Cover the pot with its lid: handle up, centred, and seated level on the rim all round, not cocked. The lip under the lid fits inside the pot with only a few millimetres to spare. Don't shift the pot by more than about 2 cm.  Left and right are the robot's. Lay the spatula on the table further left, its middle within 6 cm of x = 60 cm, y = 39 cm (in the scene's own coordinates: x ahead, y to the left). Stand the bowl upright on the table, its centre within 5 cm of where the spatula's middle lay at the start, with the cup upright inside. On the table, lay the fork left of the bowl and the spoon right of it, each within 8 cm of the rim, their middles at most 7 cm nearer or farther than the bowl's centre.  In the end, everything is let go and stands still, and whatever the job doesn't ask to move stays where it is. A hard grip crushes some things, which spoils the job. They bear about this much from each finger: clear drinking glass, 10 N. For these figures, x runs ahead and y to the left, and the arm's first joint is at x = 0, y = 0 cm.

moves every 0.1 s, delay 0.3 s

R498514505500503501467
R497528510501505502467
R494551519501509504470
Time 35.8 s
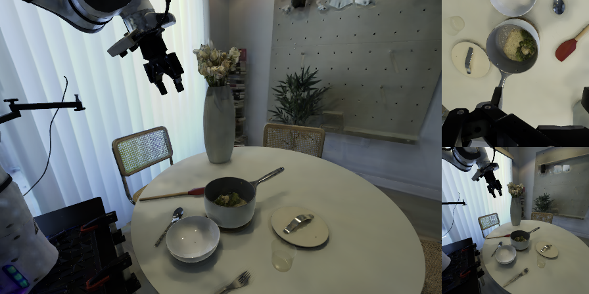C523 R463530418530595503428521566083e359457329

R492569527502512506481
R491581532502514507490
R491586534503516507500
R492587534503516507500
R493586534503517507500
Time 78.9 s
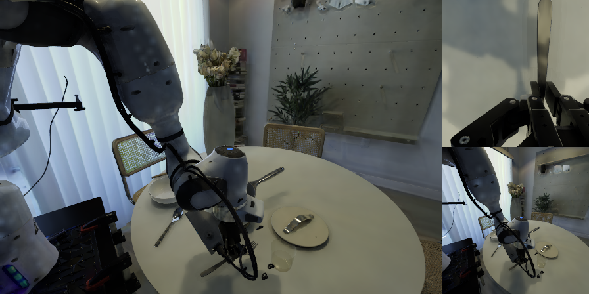C523 R504639362499600500448500586009e439482342

R502503500
R502503500
R502503500
R502503501
R503502501
R503502501
R504501501
R503501501
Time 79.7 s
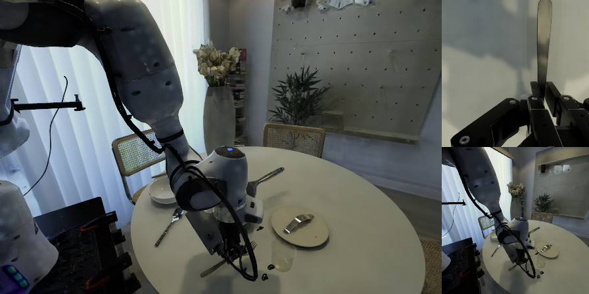C523 R504639362499600500448500585009e439482342

R502501500
R501500500
hold
hold
R486497502
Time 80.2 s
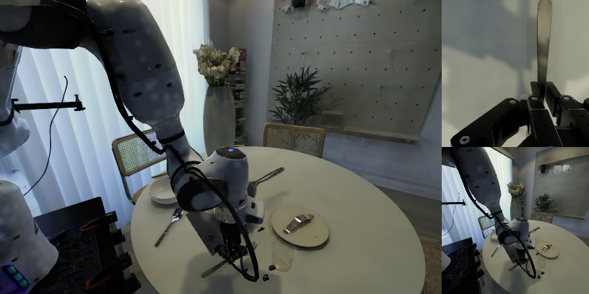C523 R504640362499600500448500585009e439482342

R472494504
R449489511
R429482518
R417476528499500499491
R413471534
R416471541
R420472546498500498491
R427475552
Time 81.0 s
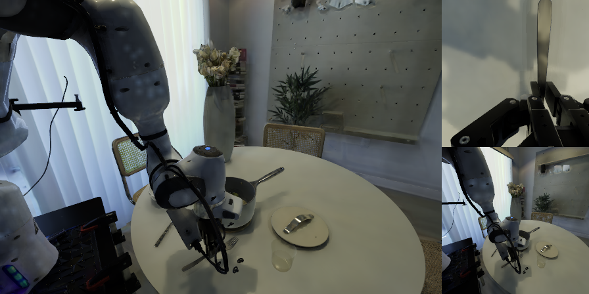C523 R487640369498600501446498584009e435478346

R433478556
R440480560
R445483562500501498491
R451485565
R454487567
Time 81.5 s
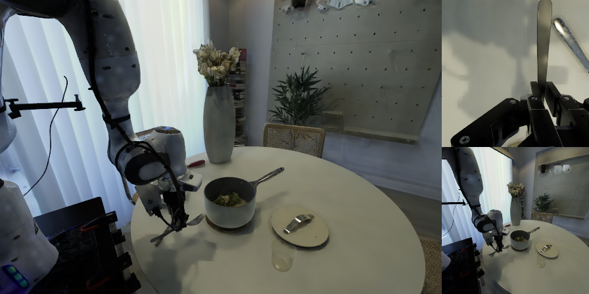C523 R462635388498600500444499583009e423470357

R457489571
R460490574
R464492576498502500491
R466496577
R469500579498501500491
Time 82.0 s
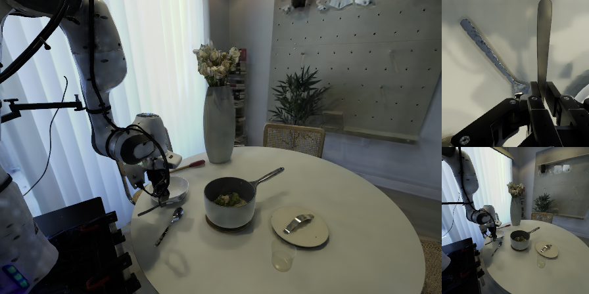C523 R441631418499600502443498582009e411468371

R470503580
R472505581497502501491
R474506582497502501491
R477506580497502501491
R480507577497502501491
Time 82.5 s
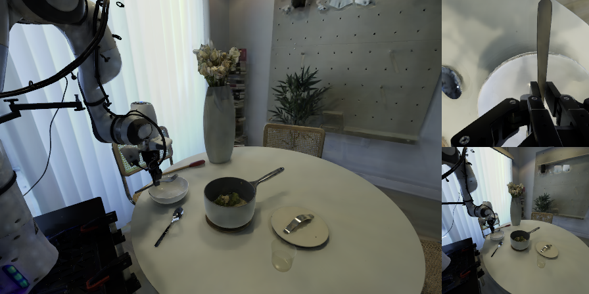C523 R427628448500600502441498581009e404471382

R484511565497502501491
R488515554497502500491
R492526536497503500491
R496534522497503500491
R500537510497503500491
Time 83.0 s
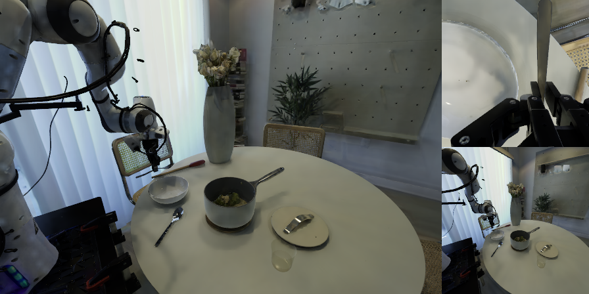C523 R418628476500600502440498580009e402480395

R503536504498503499491
R504530502499502498491
R504523502500502498491
R503517503
R503514503500502498491
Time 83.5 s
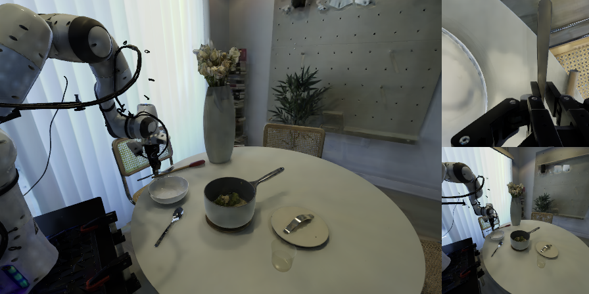C523 R415639483498600500441499581009e403490403

R504512502500502497491
R504512502500502497491
R503512501500501497491
R503512501
R503509501
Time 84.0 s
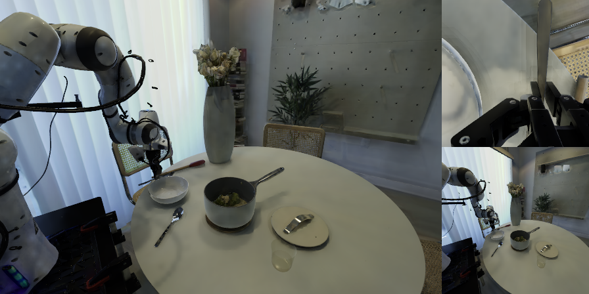C523 R415645483497600500441498581009e404495405

R503506501500501497491
R504503501500501497514
R504501501500501497510
R504501501500501497509
R503501500500501497500
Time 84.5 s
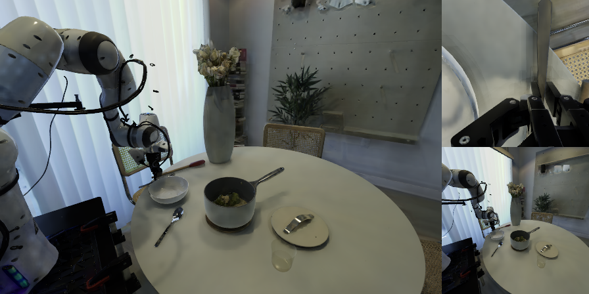C523 R415649483497600500441499581009e404497407

R502501499
hold
hold
hold
hold
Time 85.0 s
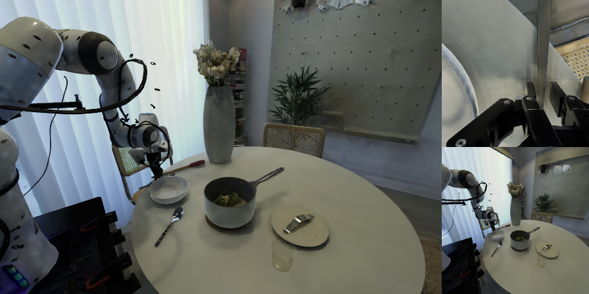C523 R416649484499600500441500581018e403498407

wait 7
R499485499
R500470499
R500449498
R499432495
R500433484498499501500
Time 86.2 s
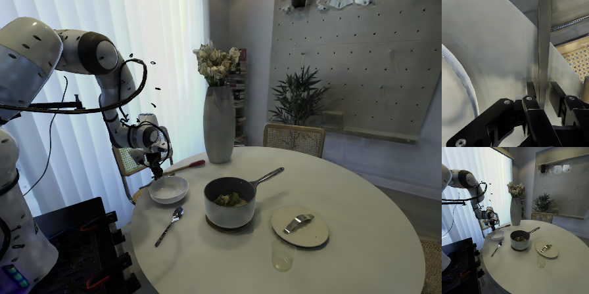C523 R416649484500600500442500581018e403497407

R501440475497497502500
R505458458497493503500
R509473446497490503500
R515483429497486503500
R520486419498483502500
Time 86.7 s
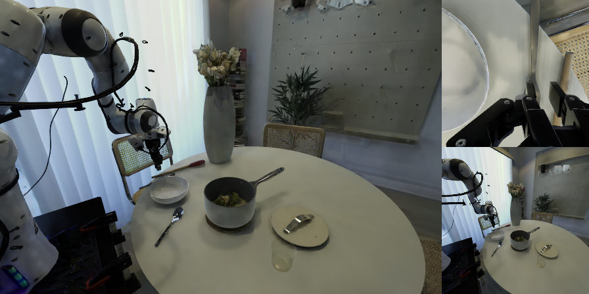C523 R418632486502600503442499581018e401487401

R523487413499480502500
R524487410500478501500
R524489410500478501500
R524491411501478501500
R524494412501478500523
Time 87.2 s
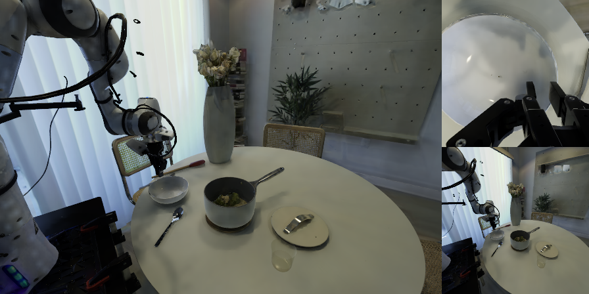C523 R427628463500600499430501572018e405476389

R525497414501477500523
R524500418501478500520
R525502423501479500511
R521507437501481499500
R519512448501483499500
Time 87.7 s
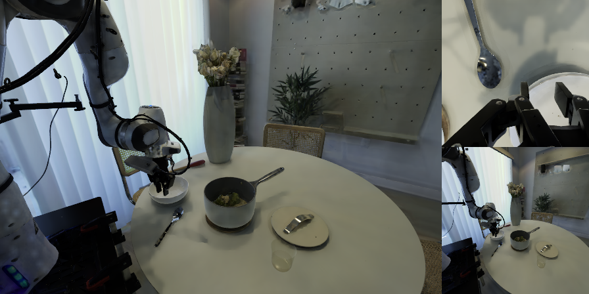C523 R439629430499600499414500552031e410469374

R513518467501488499500
R508524482501492499500
R505526494501495500500
R504527500500496500500
R505519503500496500500
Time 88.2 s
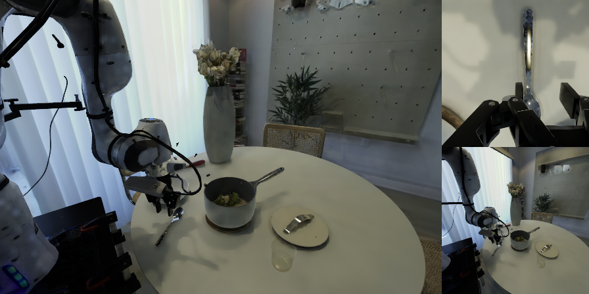C523 R447633405499600499406500534041e416469365

R508512505500497499500
R509506505
R510502504
R509501503
R509500503
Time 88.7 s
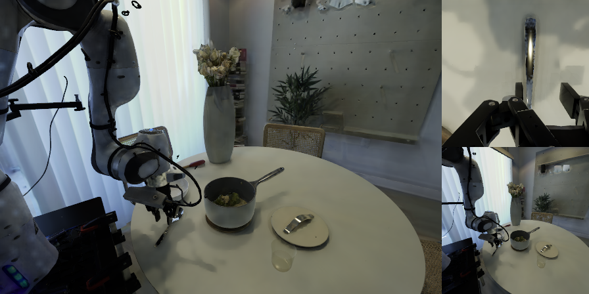C523 R446641402499600500405499531041e422474370

R507501503
R504501501
R502502500
hold
hold
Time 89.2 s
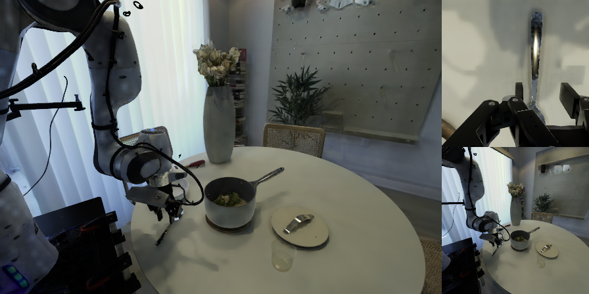C523 R448641403500600500405500530041e422475371

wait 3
R502504505
R504510511
R505515512
R504518510499502501500
R502519506
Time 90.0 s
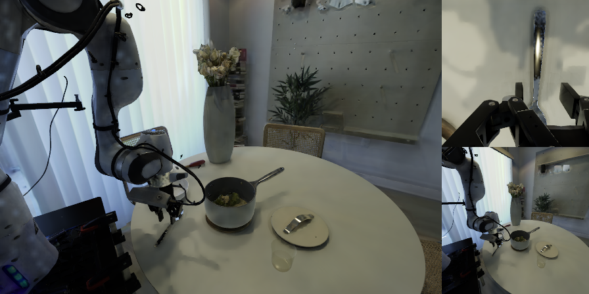C523 R448642404500600500404500529041e422476372

R501517504500503501500
R501515503500503500500
R500513503501503500500
R500509503501504500500
R500506504501504500500
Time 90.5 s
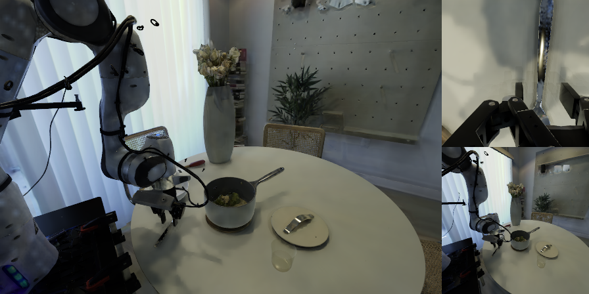C523 R449647406499600499404500527041e425480376

R500503503501504499500
R500501504501504499500
R499500503501504499460
R498500503501504500460
R499500502501503500462
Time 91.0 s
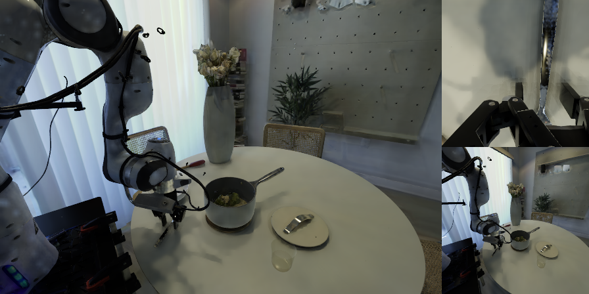C523 R450650406499600499404500527041e427482378

R499500501501502500472
R498500501500501500481
R498500500500500500491
R498500500500500500492
R498500499500500500492
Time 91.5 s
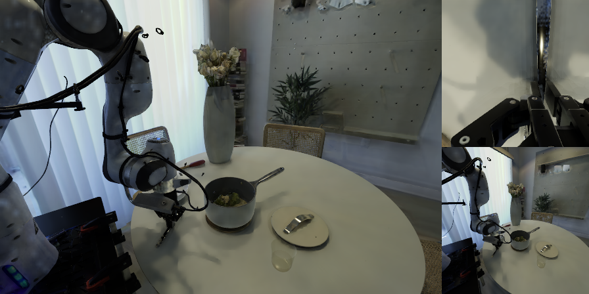C523 R450650407500600500405500530009e426483378

hold
hold
hold
hold
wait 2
R500496499
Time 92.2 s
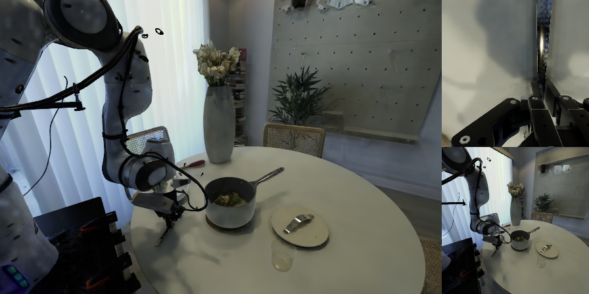C523 R449650407500600500405500531008e426482378

R500492499
R500487499
R500483499
R500472499
R501461500
R501465499
R501472497
R501480496
R499487496
R500490497
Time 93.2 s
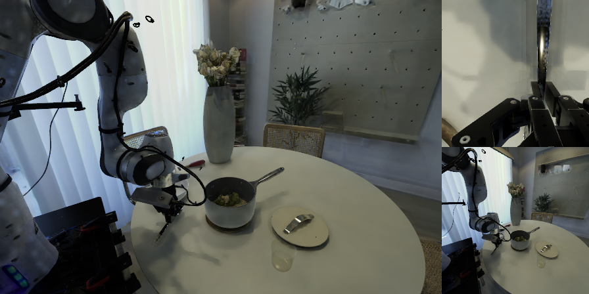C523 R449645408500600501405500531008e424478375

R501491497
R502492498
R502493499
R501496499
hold
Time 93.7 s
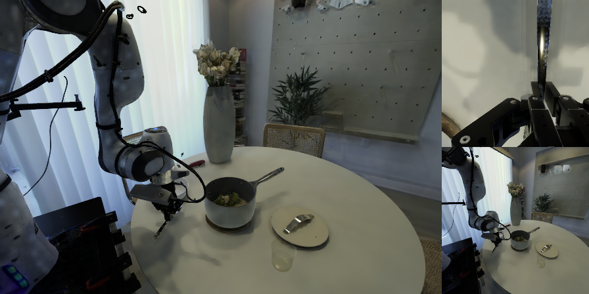C523 R449641407500600500405500532008e422475372

hold
hold
hold
hold
hold
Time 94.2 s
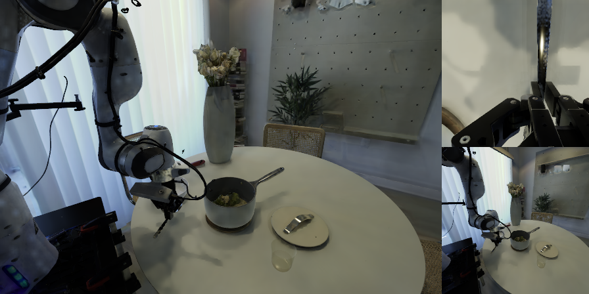C523 R449639407500600500405500531008e421474371

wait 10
R506498510500510500492
R512494519500520500492
R516490528500528500492
R518488533500532500492
R517489532499534500492
R515491530499536501492
R513497525499530501492
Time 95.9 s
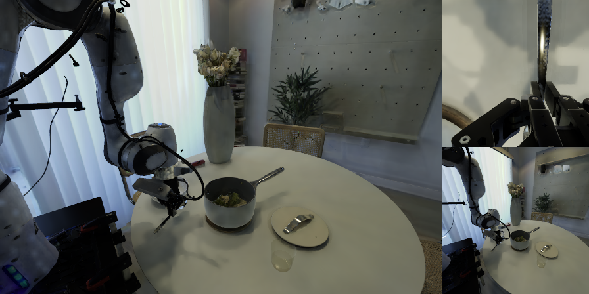C523 R452638411500600501412500547008e421474372

R512503522499524501492
R509515514498516501492
R506524507498510500492
R505528502498506500492
R505527501498504500492
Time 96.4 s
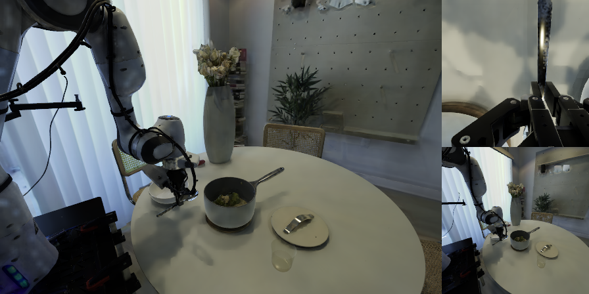C523 R457635422500600502434499575008e419475375

R506523502499503499492
R507518502500503498492
R506515502500502498492
R506514502500502498492
R506513502500502498492
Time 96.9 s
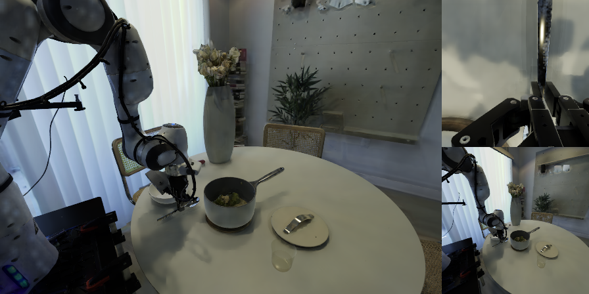C523 R457643422498600499438499578008e423480379

R506513502501502498492
R506509502501502498492
R506506502500502498492
R506503501500502498514
R506502501500502498511
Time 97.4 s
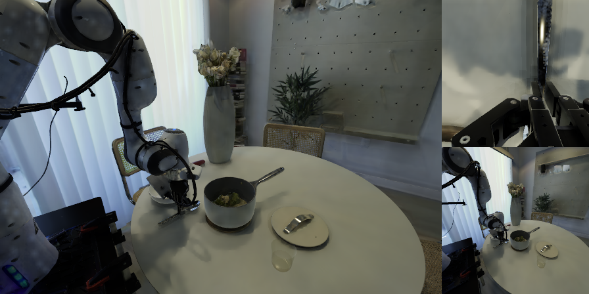C523 R457648423497600500438499579008e425484382

R505501501500502498510
R505501500
R504502500
R502502500
hold
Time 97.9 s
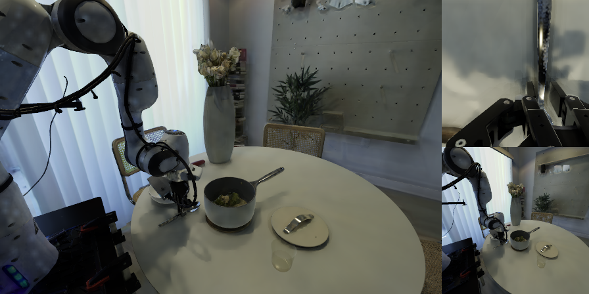C523 R458649423498600500439499579019e425485383

hold
hold
hold
hold
hold
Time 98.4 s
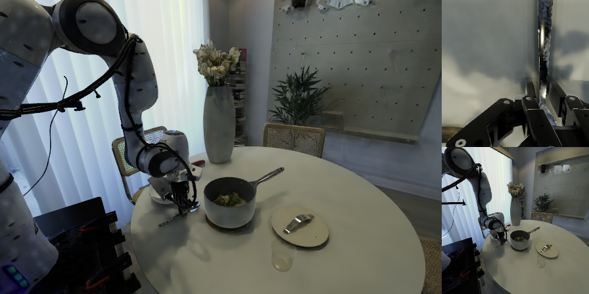C523 R459649423499600500440500580019e425486383

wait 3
R500485500
R500471500
R500452499
R497437497
R495436490499500501500
R494440485500499501500
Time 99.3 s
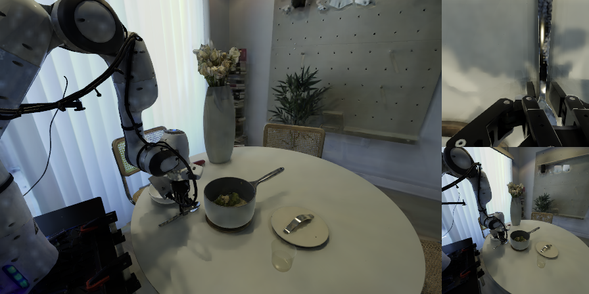C523 R460647424500600501440500580019e424484382

R496457475501498500500
R499473468502497499500
R511486453505495497500
R523492445508493495500
R535495436509492493500
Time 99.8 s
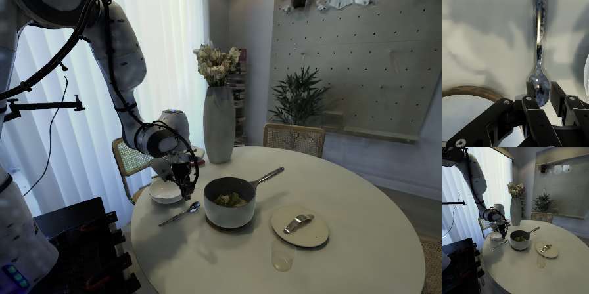C523 R463630423503600502440500580019e418473373

R543495431510492492500
R548495433511491490500
R551497437511490489500
R554500441513488487540
R556502445516487486540
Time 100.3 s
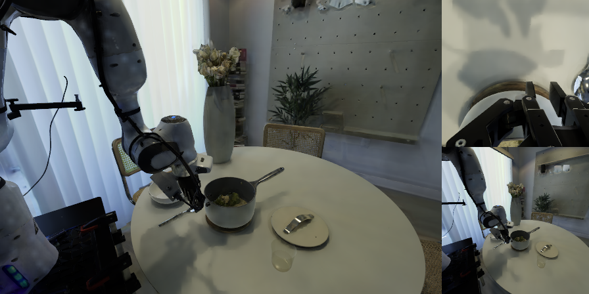C523 R477628402511599512436497576019e423471358

R560503449517487485540
R567503450519488484540
R573502452519489484540
R576501454519489484533
R573501460517490485524
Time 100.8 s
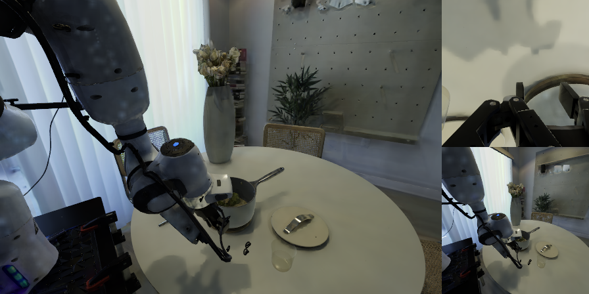C523 R497627378522593529426497567045e433479326

R570500464516491486515
R561500474514492488506
R552499481513493489500
R543498487511493490500
R535497490509494492500
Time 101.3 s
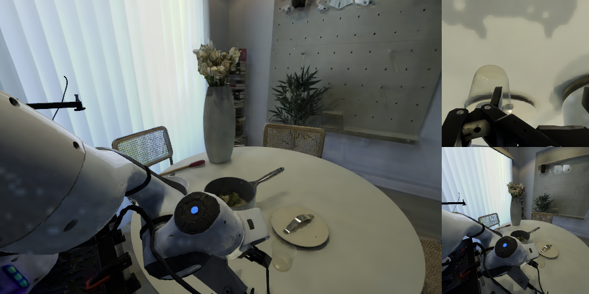C523 R519628358532581549418498558083e429503286

R530497492506495494500
R526498493503496496500
R519497495501497497500
R513495496500497498500
R508494497500497498500
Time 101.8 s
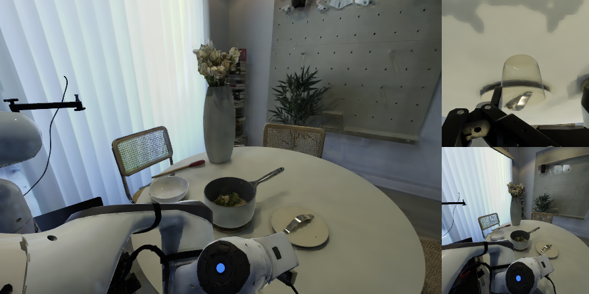C523 R532630353536572559416498554083e423524273

R506493497499497498500
R504493497499497498500
R504494497499497499500
R503495497
R502496497
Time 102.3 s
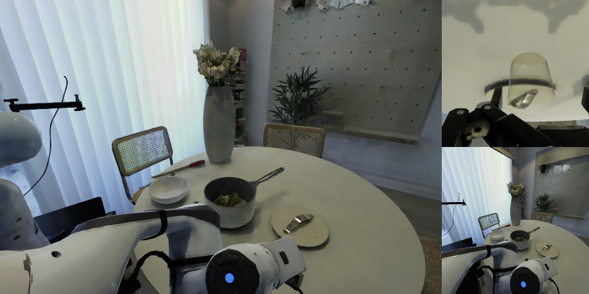C523 R535630353537571560415499553083e423528273

R500498498
R498499499
R498500500
R498500501
R498499501
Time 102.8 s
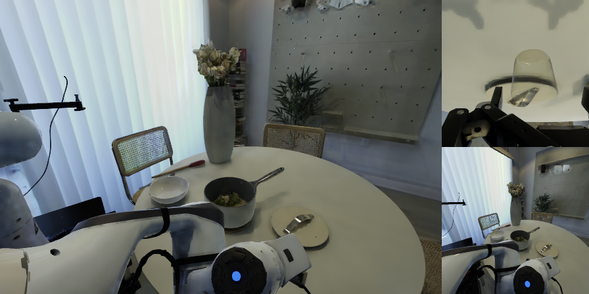C523 R536629352536571560414500551083e423528273

R498499502
R498499502
R498499501
hold
hold
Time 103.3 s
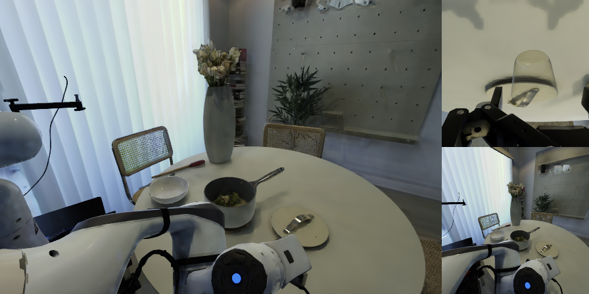C523 R536629352536571560414500551083e423528272

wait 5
R506509508
R512518516
R517527523
R523535527
R525536525
R525535521499503498500
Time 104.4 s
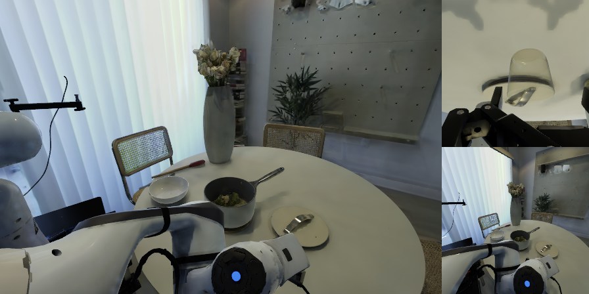C523 R536630354535571561414499550083e424529273

R522530515499503498500
R519526511499503499500
R516522508
R515520506
R514520506
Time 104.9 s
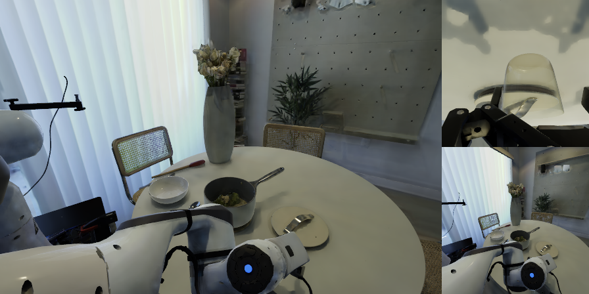C523 R540639363534571562413499549083e432535279

R513520507
R511517505
R509514503
R508511500
R507510499
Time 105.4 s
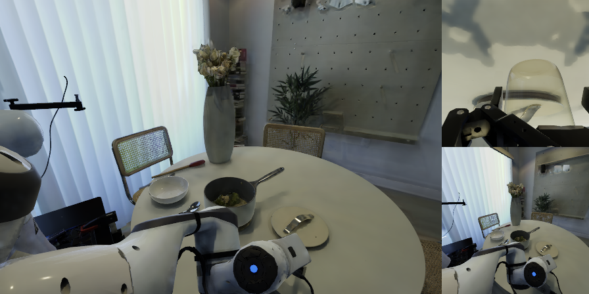C523 R543643367534571562413498550083e436539283

R505508499
R503505501
R502502501
hold
hold
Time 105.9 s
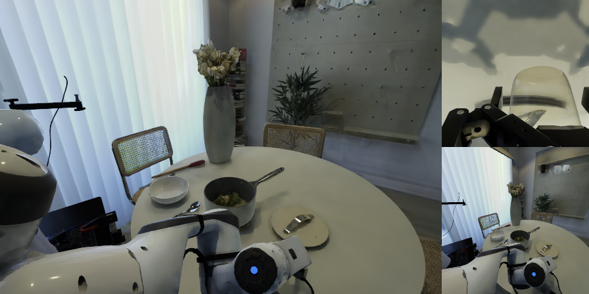C523 R545646367536571561414500551083e437541285

hold
hold
hold
hold
hold
